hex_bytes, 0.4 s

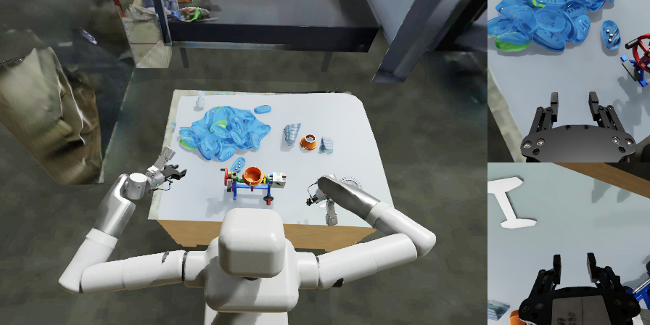R 338 1142 465, -2 99 13, -95 2 -31, 32. L -281 1008 567, 40 64 66, 85 0 -52, 39. Camera 1243, 1 86 51, 100 -1 0

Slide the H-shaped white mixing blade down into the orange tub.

8F75FF8BD7C59047178A08008008008008008006E8
